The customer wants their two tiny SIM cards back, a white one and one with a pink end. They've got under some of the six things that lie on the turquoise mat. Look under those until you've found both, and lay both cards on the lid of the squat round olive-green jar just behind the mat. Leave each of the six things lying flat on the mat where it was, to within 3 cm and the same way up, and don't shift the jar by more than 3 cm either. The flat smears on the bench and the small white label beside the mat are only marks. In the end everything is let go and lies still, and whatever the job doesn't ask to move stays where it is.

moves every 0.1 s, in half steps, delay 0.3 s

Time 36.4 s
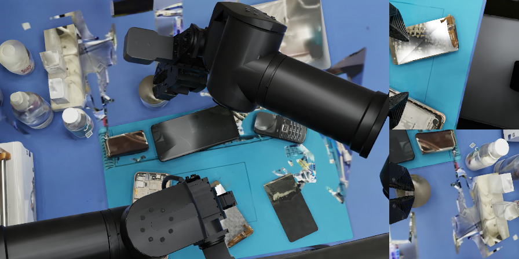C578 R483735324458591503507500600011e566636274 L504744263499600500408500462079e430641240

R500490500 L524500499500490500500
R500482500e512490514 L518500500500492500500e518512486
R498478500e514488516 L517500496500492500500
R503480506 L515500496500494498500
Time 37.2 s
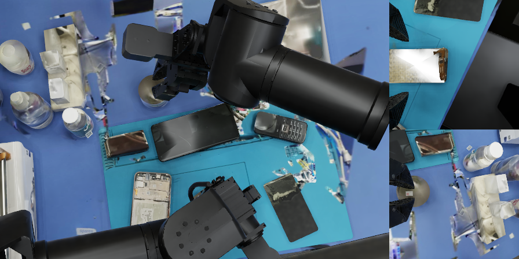C578 R483731324458591503507500600016e568635276 L515743262500600500417500445079e440646236

R500490500
R498494500
hold
hold
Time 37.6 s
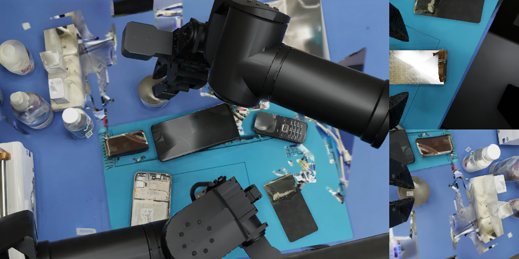C578 R483729324458591503507499600016e569634277 L515743262500600500417500444079e440647236

hold
L500514500
L500530498
L499528496
L499520494
L501510496498500500470
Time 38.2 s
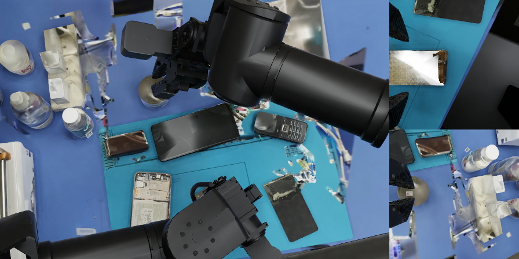C578 R483729324458591503507499600016e570634277 L515745263500600501417500444079e441647236

L501504496498500500470
L502502498500500498475
L502502498500500498488
L480476495500500500488
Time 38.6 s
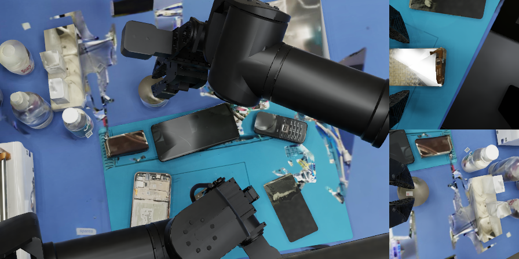C578 R483729324458591503507500600016e570634277 L515748262500600500417500444068e442647235

L459450490500500500488
L430438493
L415436490
L420446493
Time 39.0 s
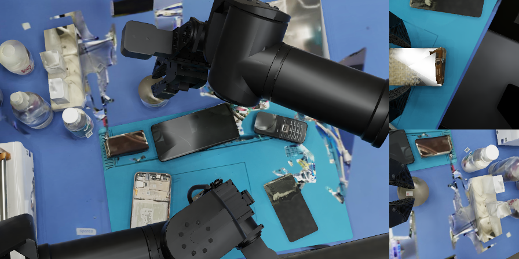C578 R483729324458591503507500600016e570634277 L513745261500600500417500444061e439646235

L440456494
L470476498
L488492500
hold
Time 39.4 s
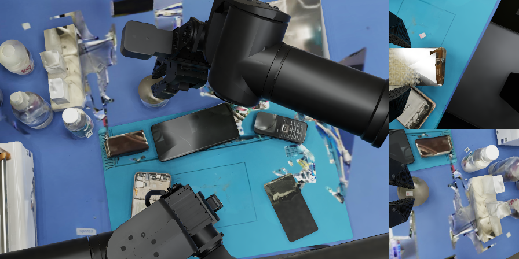C578 R483729324458591503507500600016e570634277 L498734259500600500417500444061e423641232

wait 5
R513504482500502500506 L476500497
R523506461500504500506 L453500492
R531512448498506500505 L439500492
R530512445498506500500 L441500490
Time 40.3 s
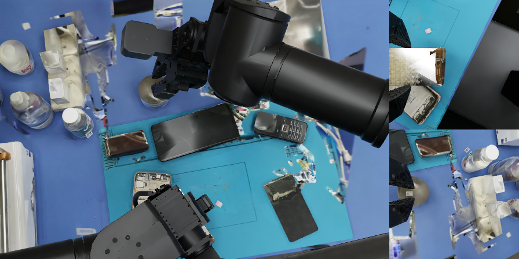C578 R483728324458591503507499600017e571635276 L495732259500600500417500444061e419638230

R529512447500506500500 L452500494
R528512445500506500500 L463500493
R530512443500506500500 L482498498
R530510445500506502500 L492500499
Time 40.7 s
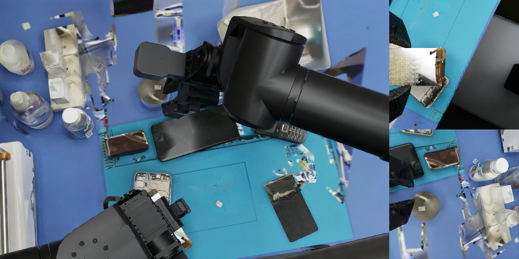C578 R488730315458591505511500599022e578638271 L484733257500600500417500444061e412634227

R532512446498508502500
R532512446498508500500
R530512443498506500500
R528512443500506500500
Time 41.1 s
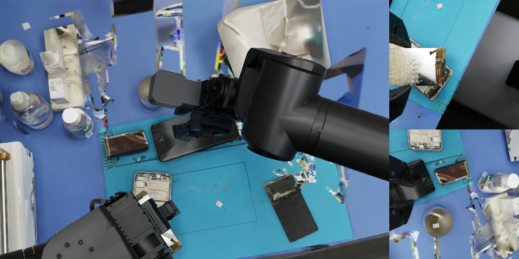C578 R494731305458590507515499599022e586642264 L481732256500600500417500444061e409631226

R532512446500506500500
R530512443498506500500
R532512446498506500500
R530510443498506500500
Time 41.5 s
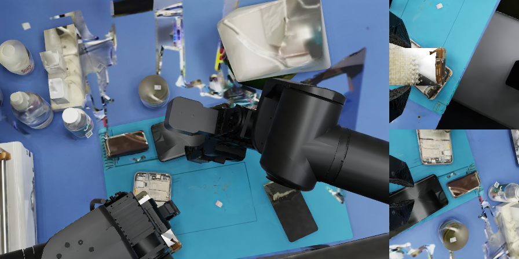C578 R499733295458590509520499598022e593644256 L481732256500600500417500444061e409631226

R530510443500506500500
R530512443500506500500
R530512443498506500500
R532510446498508500500
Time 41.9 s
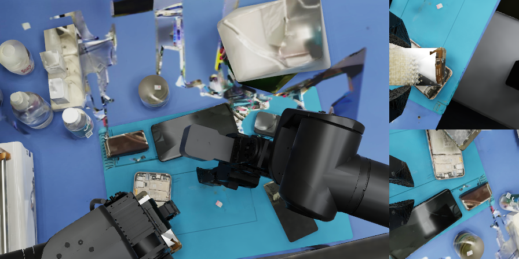C578 R505735285459590511524500597022e599645247 L481732256500600500417500444061e409631226

R529510449500506500500
R525510451498504500500
R519508464498504500500
R513510476
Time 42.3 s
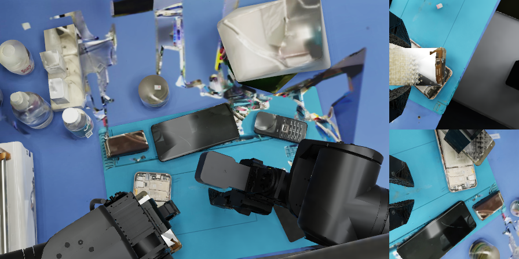C578 R511736275459590512529500596022e604645239 L481732256500600500417500444061e409631226

R511514479500504500500
R510516483e501500478
R510514487
R503508490
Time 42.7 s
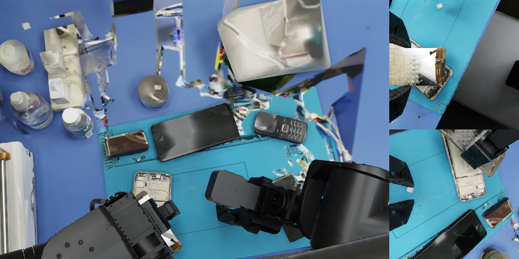C578 R514738269459590513531501595022e607644233 L481732256500600500417500444061e409631226

R501510494
R502514498
R503518496
R499514496
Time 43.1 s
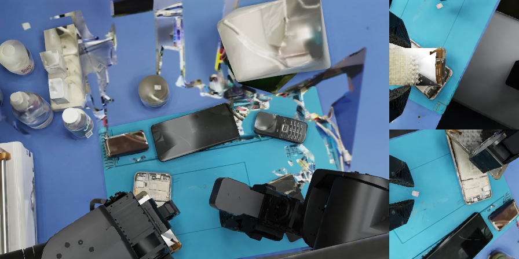C578 R515740267459590513532501595022e608644231 L481732256500600500417500444061e409631226

R499508496
R496502497
hold
hold
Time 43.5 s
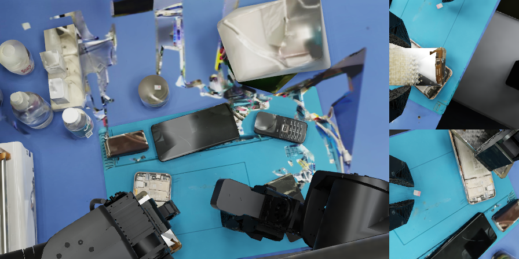C578 R516742267460591513532500595022e608644230 L481732256500600500417500444061e409631226

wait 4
R496504501
R492508503
R493506505
R491506507
R491508507
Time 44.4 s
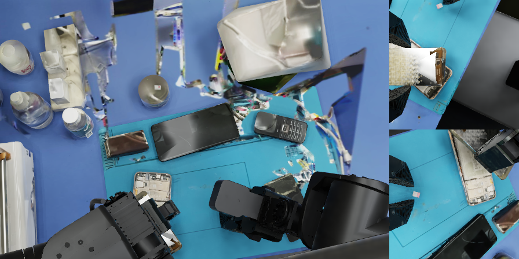C578 R515743266460591513532501595022e607644230 L481732256500600500417500444061e409631226

R491504505
R496502503
R498504502
R498504500
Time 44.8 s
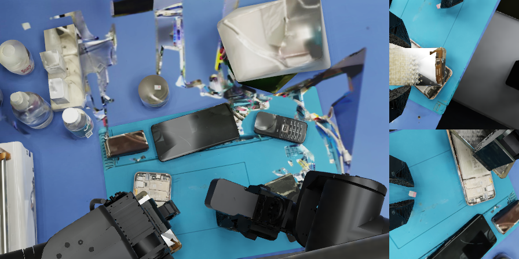C578 R514745267460591513532500595022e605645231 L481732256500600500417500444061e409631226

R500504500
R498504502
R500504502
R498504502
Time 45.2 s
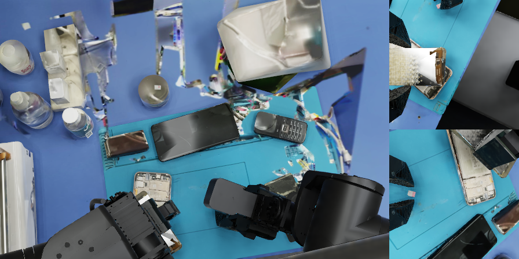C578 R514746267460591513532500595022e605645231 L481732256500600500417500444061e409631226

R500504502
R498504500
R500500500
hold
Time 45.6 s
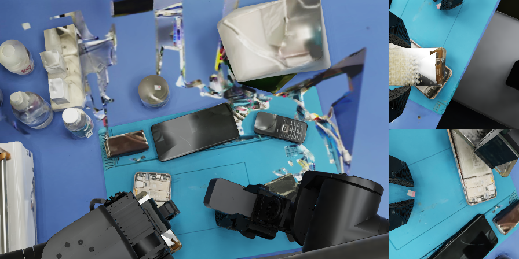C578 R514746267460591513532500595022e604645231 L481732256500600500417500444061e409631226

R500498500
R502496500
hold
R502498500500500500483
R502498500500500500483
R502498500500500500488
hold
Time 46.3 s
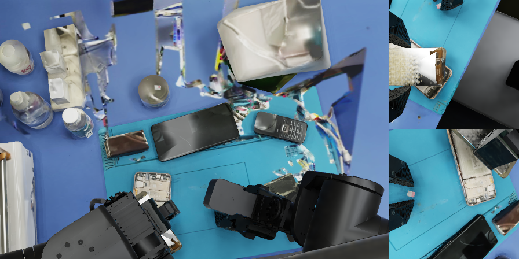C578 R513746267459590513532500595021e604645231 L481732256500600500417500444061e409631226

R502492500
R500484500
R500468500
R500456502
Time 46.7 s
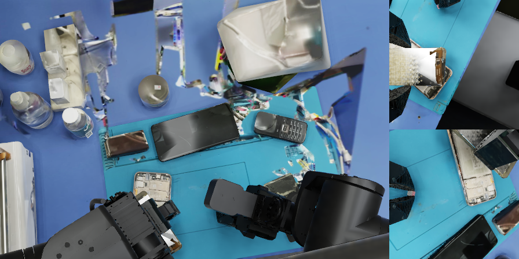C578 R514746267460590513532500595009e605645231 L481732256500600500417500444061e409631226

R497470504
R497488504
hold
hold
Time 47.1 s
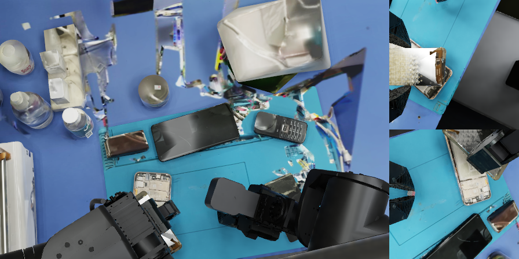C578 R514740267460591513532501595009e606644231 L481732256500600500417500444061e409631226

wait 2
R487484520502498498500
R474468541502494498500
R454452558504492503500
R466466546504494503500
R464470544504494503500
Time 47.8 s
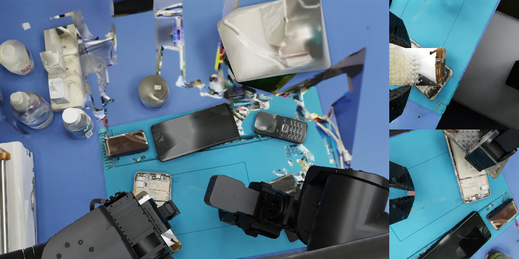C578 R514738269461591513531500595009e606645232 L481732256500600500417500444061e409631226

R463472548502492500500
R463474549504492501500
R465484550504492501500
R465494550504492499500
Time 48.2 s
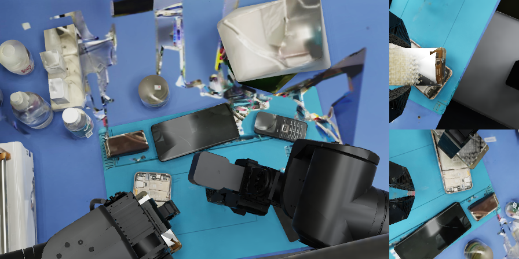C578 R507732278460591512527499596009e601646240 L481732256500600500417500444061e409631226

R462496559504492499500
R458496557504492501500
R460496559504492501500
R462498557504492501500
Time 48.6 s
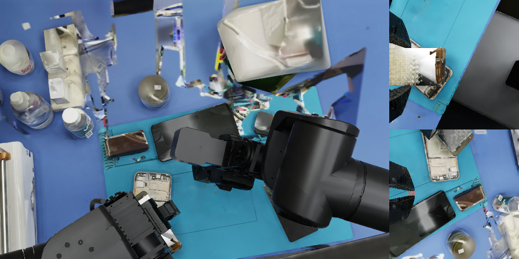C578 R501729287460591512522497598009e595645250 L481732256500600500417500444061e409631226

R462496559506490501500 L524506503
R462496557506490499500 L548512506
R462496555504492499500 L563514509
R460496555504492501500 L560516506
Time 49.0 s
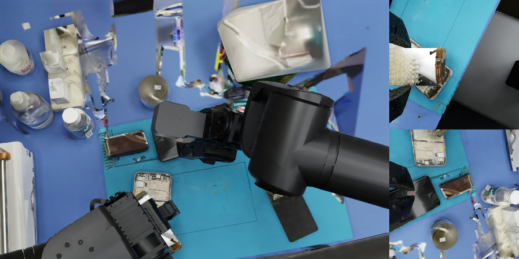C578 R494729298459590512516495599009e588644258 L481733257500600500417500444061e410632226

R462498557504492501500 L559516508
R464498558504492501500 L562516506
R462496555504492499500 L561516508
R462498555504492499500 L559516508
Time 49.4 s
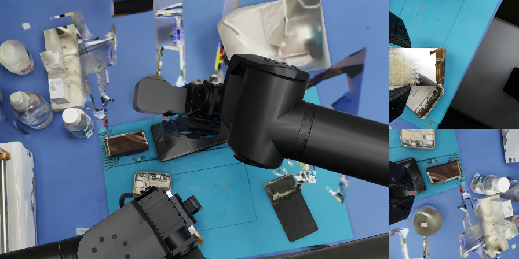C578 R487729308458590511511492599009e581641266 L492735259500600500417500444061e418638230

R466504546504492501500 L559516508
R475514539504494501500 L560514506
R487524520 L554518505
R491528509 L550524505
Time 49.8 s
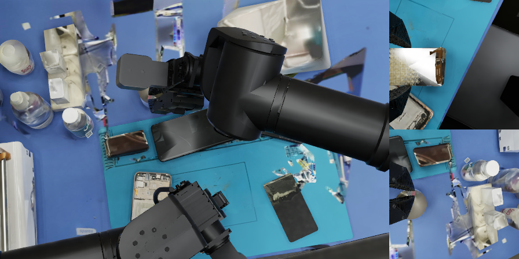C578 R480729319458590511505490599009e572638272 L503739261500600500417500444061e428643233

R496524501 L534532503
R498516500 L520538499
R498508500 L506532497
R498504498 L504524497
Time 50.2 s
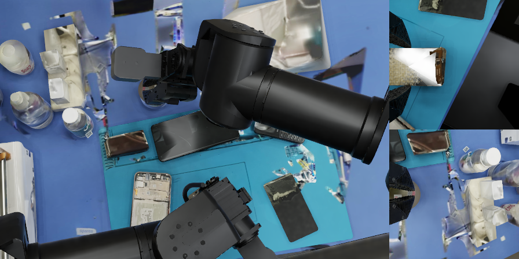C578 R478734323457590511504489599009e567637273 L513743262500600501417500444061e438646235

R496502497500498500508e499492510 L504512497500500500518
R496500497500498500508e498490512 L503504496498500500518e503504490
R503498506502498498507 L503500496498500500516
R503500506 L502500500500500500508
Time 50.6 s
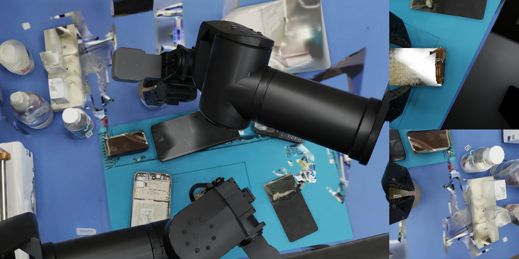C578 R478735322457590511504490599009e566637273 L515748263500600501418500443062e442647235

R506476497 L494478497
R513450494 L488454496
R527434494500500500519 L472442496500500498516
R542432490500500500519 L462438499502500498516
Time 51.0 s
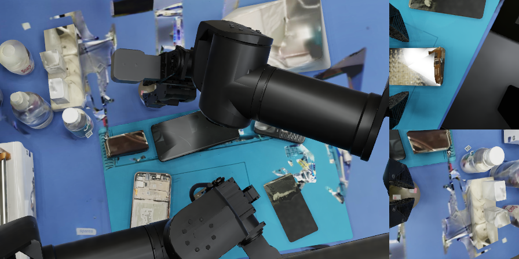C578 R478735322458590511503489599016e567636275 L515748262500600500417500444078e441647234

R554436485500500502534 L450440497502498500513
R559442484500498502525 L450440495500500498506
R553458483500498500540 L456452498
R540466485500500500540 L464462499
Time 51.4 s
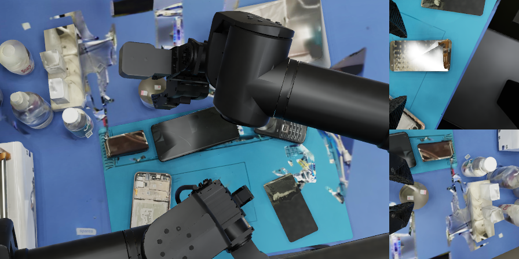C578 R484723321458590511503489599033e577634276 L509737260500600500417500444090e433645233

R522482489500500500538 L482478500
R509496495500500500524 L494492501
R501502494500500500512
R499502494
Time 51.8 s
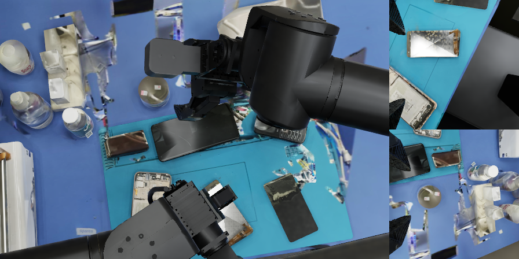C578 R493714318458590511503489599077e589633276 L501729260500600500417500444094e423641232

R499500496
hold
hold
hold
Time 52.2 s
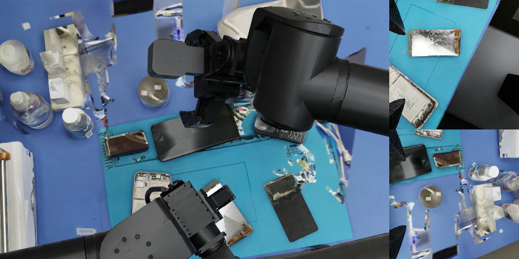C578 R494714318458590512504489599095e590633276 L500728260501600500417500444094e423640231

hold
hold
hold
hold
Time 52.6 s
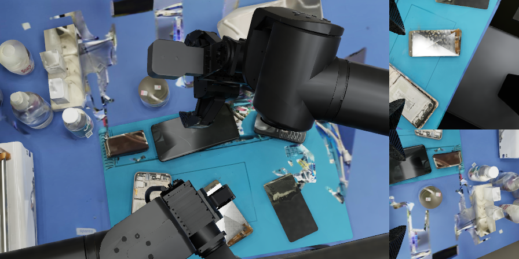C578 R494714318457590512503489599095e590632276 L500728260501600500417500444094e423640231

hold
hold
hold
hold
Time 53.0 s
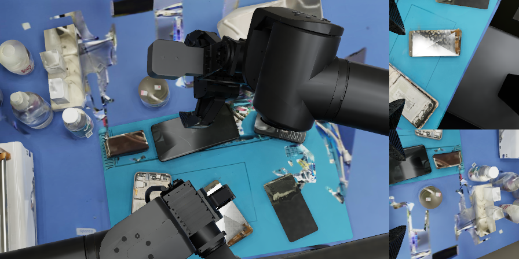C578 R494714318458590512503489599095e590632276 L500728260501600500417500444094e423640231

hold
hold
hold
hold
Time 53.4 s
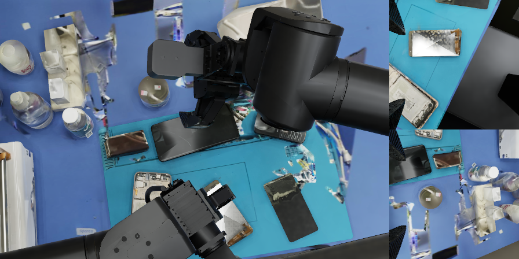C578 R494714318458590512503489599095e590632276 L500728260501600500417500444094e423640231

hold
hold
hold
hold
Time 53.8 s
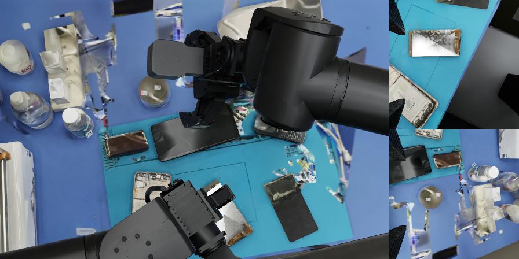C578 R494714318458590512503489599095e590632276 L500728260501600500417500444094e423640231

done
